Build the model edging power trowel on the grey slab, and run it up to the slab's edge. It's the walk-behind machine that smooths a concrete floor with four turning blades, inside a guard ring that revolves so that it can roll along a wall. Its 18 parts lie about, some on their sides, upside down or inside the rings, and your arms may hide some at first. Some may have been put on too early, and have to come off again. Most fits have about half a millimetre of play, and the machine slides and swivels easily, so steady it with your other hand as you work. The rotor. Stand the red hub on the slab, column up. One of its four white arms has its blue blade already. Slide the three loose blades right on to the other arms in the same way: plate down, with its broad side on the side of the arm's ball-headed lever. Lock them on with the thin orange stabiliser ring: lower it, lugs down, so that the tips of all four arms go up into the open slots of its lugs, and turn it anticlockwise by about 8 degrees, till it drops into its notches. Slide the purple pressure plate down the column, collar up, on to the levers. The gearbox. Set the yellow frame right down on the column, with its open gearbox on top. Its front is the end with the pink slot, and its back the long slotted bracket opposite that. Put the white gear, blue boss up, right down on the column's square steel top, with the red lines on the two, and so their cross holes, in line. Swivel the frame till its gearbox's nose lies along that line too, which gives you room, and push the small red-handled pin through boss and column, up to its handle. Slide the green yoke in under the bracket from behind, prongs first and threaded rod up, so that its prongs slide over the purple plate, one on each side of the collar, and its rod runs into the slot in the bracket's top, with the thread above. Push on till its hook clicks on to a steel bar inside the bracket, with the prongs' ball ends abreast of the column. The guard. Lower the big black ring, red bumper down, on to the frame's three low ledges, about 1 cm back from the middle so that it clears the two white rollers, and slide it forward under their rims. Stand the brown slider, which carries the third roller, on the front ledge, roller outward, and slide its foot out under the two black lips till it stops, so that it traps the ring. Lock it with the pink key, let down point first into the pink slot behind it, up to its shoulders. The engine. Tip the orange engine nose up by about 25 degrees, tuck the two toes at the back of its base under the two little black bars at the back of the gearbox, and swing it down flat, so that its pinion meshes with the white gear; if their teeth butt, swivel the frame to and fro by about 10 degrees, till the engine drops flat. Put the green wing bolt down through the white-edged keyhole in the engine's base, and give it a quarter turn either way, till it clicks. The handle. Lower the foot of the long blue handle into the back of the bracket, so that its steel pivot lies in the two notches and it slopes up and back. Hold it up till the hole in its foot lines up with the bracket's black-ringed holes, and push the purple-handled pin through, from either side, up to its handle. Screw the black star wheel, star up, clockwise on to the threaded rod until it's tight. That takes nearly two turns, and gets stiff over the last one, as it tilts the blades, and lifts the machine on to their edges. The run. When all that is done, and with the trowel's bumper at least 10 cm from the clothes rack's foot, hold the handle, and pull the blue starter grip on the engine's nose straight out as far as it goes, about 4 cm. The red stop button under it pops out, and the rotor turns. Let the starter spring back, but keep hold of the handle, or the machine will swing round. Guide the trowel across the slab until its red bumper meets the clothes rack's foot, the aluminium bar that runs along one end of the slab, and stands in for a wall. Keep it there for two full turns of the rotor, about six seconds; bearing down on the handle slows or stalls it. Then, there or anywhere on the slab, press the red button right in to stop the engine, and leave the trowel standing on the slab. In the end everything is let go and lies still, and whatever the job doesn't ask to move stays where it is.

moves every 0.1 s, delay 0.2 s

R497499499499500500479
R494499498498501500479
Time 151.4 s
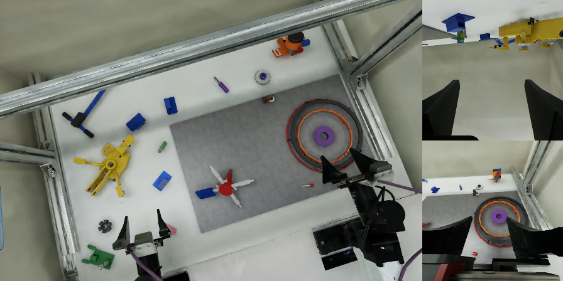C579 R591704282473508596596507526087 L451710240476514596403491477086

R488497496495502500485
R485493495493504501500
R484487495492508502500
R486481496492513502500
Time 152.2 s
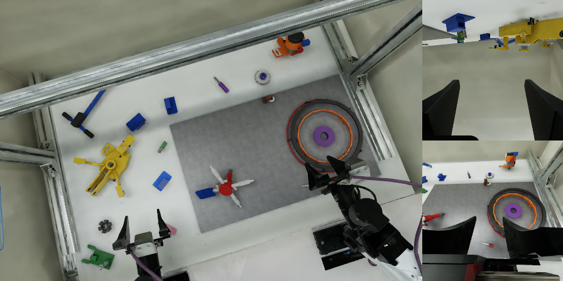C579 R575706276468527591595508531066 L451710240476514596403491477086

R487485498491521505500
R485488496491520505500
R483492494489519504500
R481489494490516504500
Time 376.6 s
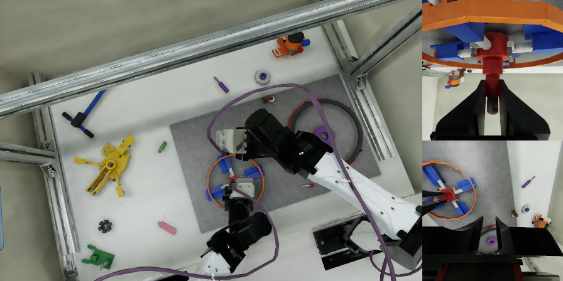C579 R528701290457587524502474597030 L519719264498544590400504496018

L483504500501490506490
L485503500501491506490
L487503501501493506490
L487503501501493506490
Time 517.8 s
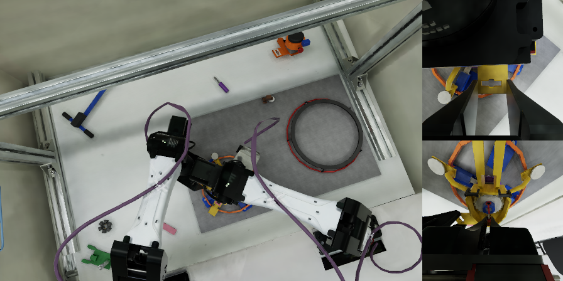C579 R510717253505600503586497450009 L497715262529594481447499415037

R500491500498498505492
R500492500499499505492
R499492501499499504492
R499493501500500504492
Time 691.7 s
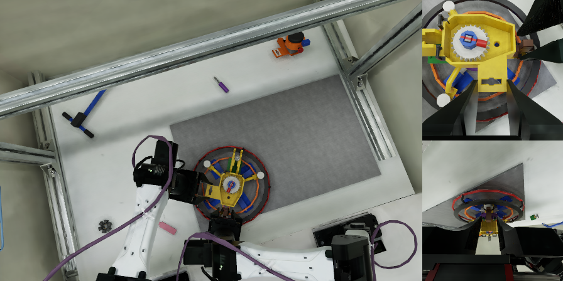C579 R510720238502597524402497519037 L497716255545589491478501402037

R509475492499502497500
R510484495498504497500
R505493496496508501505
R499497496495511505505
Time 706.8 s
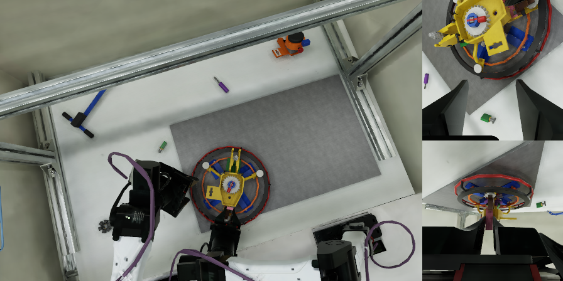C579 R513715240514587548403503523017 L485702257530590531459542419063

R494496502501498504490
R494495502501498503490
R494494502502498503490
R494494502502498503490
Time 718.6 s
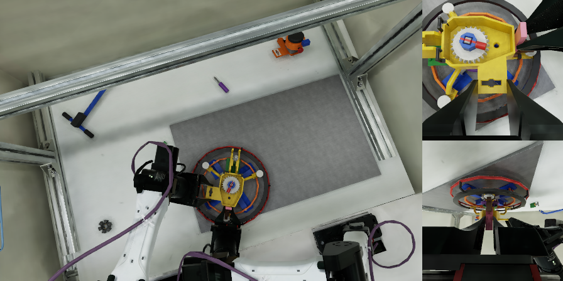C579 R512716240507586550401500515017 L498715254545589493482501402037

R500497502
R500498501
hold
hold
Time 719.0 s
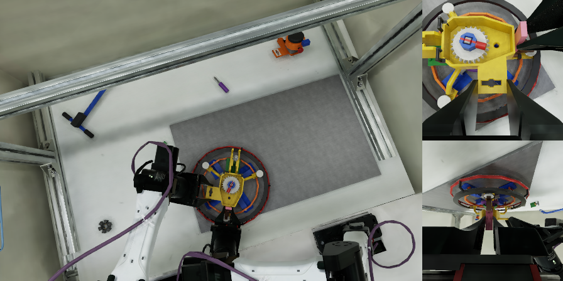C579 R512715240507586550401499516017 L498715254545589493482501402037

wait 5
R500502500
R500504500500500499490
R500506500
R500508501500500497490
R500509501
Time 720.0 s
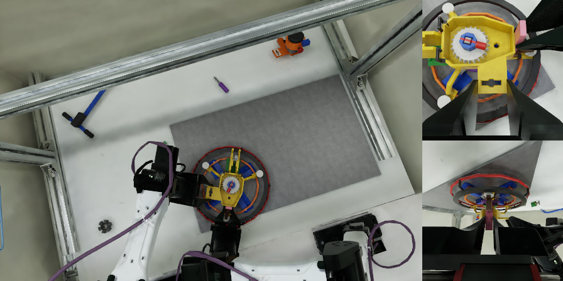C579 R512715241508586550401499517017 L498715254545589493482501402037

R500510501500500499490
R501510501500500501490
R500508501499500503490
R501507501
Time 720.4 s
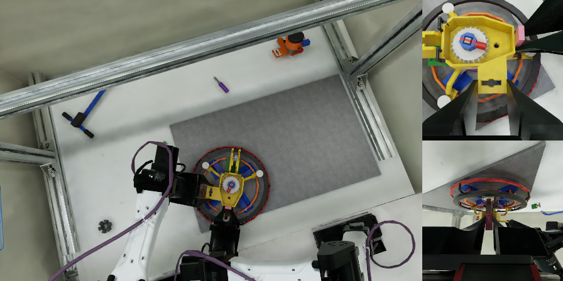C579 R512717241510586550401501517017 L498715254545589493482501402037

R501505500
R501502500
hold
R502501500
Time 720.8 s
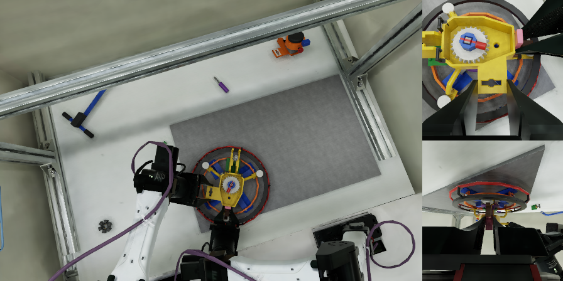C579 R512719241509586550401500517017 L498715254545589493482501402037

R502501500
hold
R501497500
R500495500
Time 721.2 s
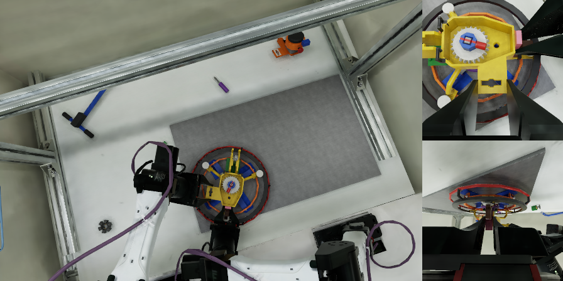C579 R512720241509586550401500517017 L498715254545589493482501402037

R500494500
R500495501
R501496501
R501498501
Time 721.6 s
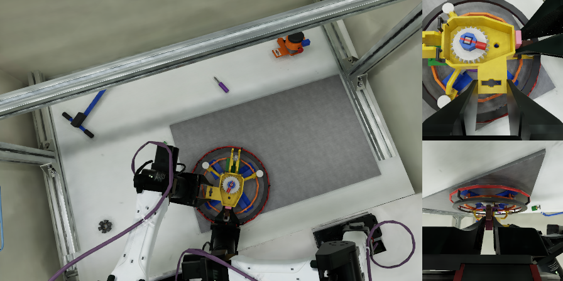C579 R512720241508586550401499517017 L498715254545589493482501402037

hold
hold
hold
R500502500
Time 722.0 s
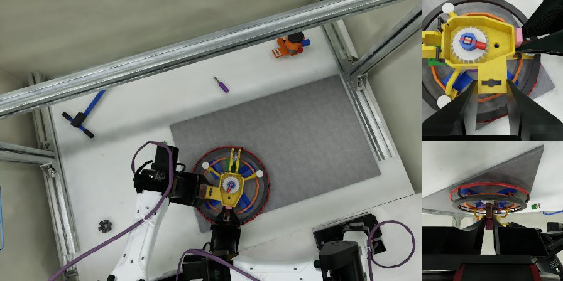C579 R512719241507587549401498517017 L498715254545589493482501402037

R500503501
R500505501
R500508500
R500510500
R500511500
R499510500
R499510500
R499508500
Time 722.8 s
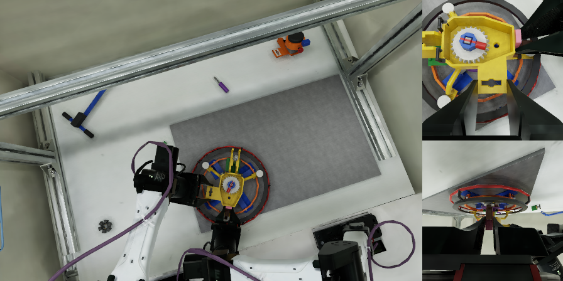C579 R513720241507587549401498517017 L498715254545589493482502402037

R499508501
R499507500
R499507500
R499507500
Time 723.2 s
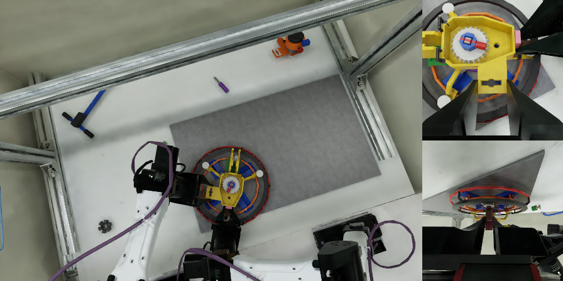C579 R513721241507587549402498517017 L498715254545589493482502402037

R499507500
R500507500
R500506500
R500506500
R500505500
R500503500
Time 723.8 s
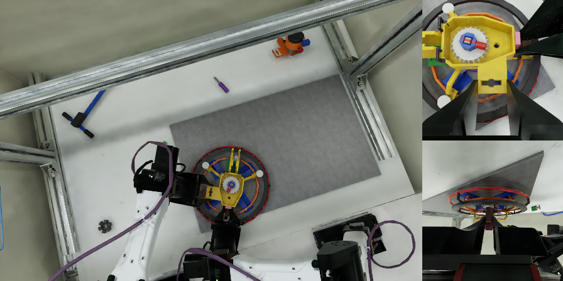C579 R512721241506587549402498517017 L498715254545589493482502402037

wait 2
R500500499
R500500497
R500500496
R500500495
R500500495499499500527
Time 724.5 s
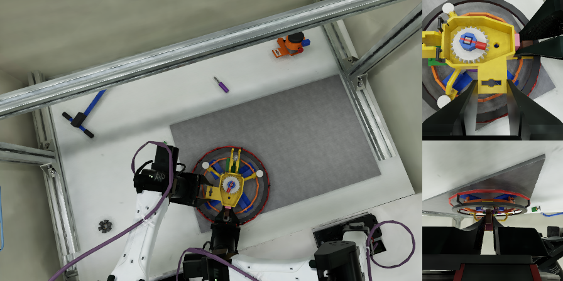C579 R512722241507586550401498517017 L498715254545589493482502402037

R500500495499499500527
R500500495499500500525
R500499495
R499499495
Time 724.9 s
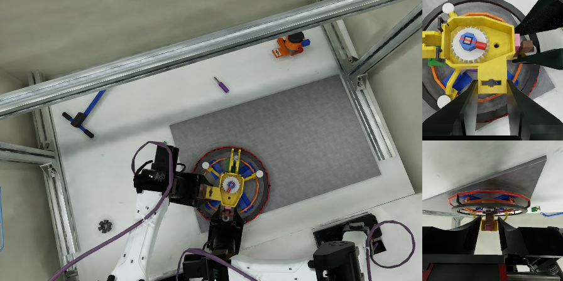C579 R512723241507586550401499517042 L498715254545589493482501402037

R500498496
R500497496
R500497497
R500497497
R499493495
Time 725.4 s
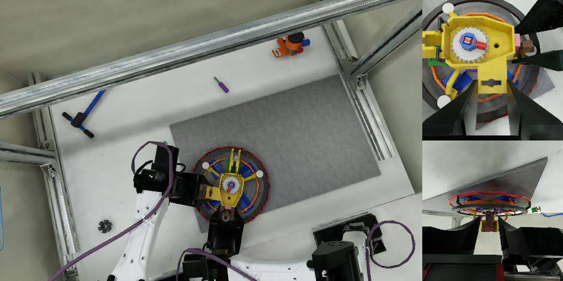C579 R512723241508586550401499517043 L498715254545589493482501402037

R499490493
R498479490
R498470488
R499464490 L500500500500500500527
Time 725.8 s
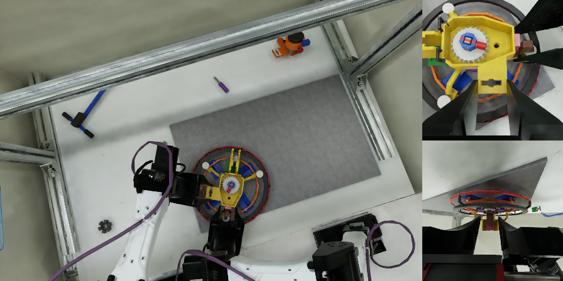C579 R513722240508586551401499517043 L498715254545589493482501402037

R501462492 L500500500500500500527
R505467499498502501500 L500499500500500500526
R507471504498503502500 L499499503
R512470515496506506540 L496495505
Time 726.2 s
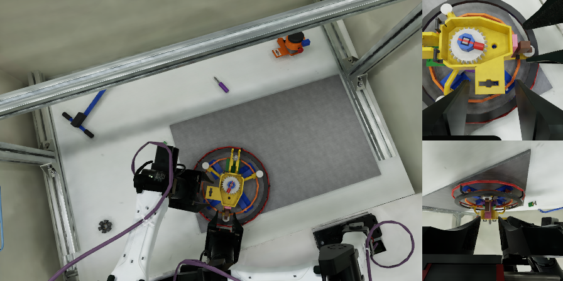C579 R511714237507586551401498517043 L498715253545589492482500402062

R514464523495509511540 L494490505
R516458533494513516529 L492484505
R519459539494515517500 L490481504
R517468534494513515500 L490482503
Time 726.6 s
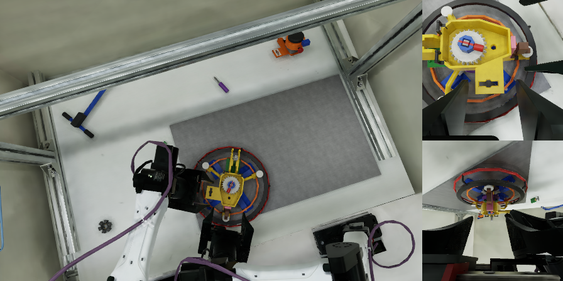C579 R513707240506587549402495521082 L498713253545589492481500402063

R516476532494512514500 L492486501
R514479532493512515500 L493490500
R512481529494511515500 L495493500
R511478532494512517500 L496496501
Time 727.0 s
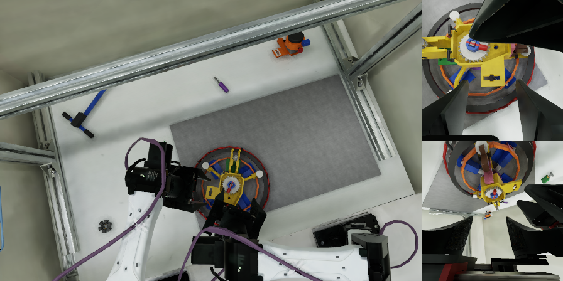C579 R519697251502590544408484535084 L495707254545589493481502402063

R511478533494512519500 L497499502
R509481530495510517500 L497500502
R511482533495511518500 L497501503
R510481534495511519500 L497501504
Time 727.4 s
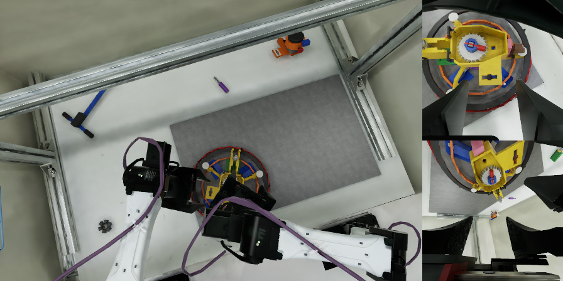C579 R524692261497592540416476549084 L495706253545589492481500402063

R508484530495509517500 L497501504
R508483533495510518500 L498500504
R508482534495510519500 L498500504
R504483530496508518500 L499501503
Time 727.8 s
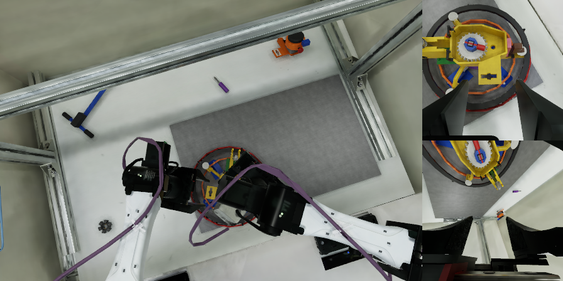C579 R530688272492593537428469562084 L495706253545589492481500402063

R505481534497509520500 L499501503
R504478536498509522500 L500502502
R501478532499508521500 L500501502
R502476537499509523500 L500501501
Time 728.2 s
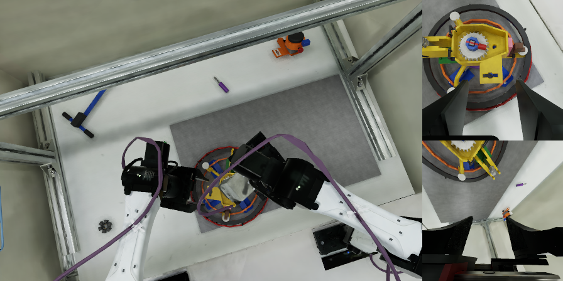C579 R535687281487594532440467573084 L494706254545589492482501402063

R501476538500509524500
R498476534500508522500
R501476538501509523500
R500476540501510524500
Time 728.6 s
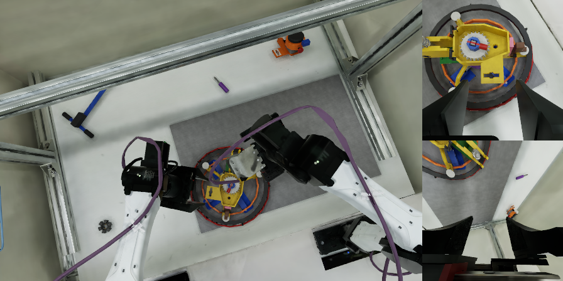C579 R541686291480593530455464582084 L494706254545589493482501402063

R498480536501508522500
R501482541501511522500
R499485543500511523500
R497488539500509520500
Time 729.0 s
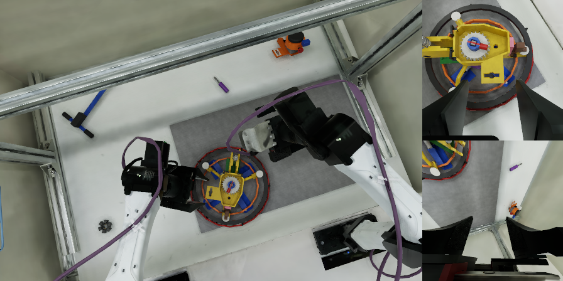C579 R546683301471591531471461588084 L494706254545589493482502402063

R500492544500511521500
R500493546500511521500
R498492541501509520500
R500492546501511521500
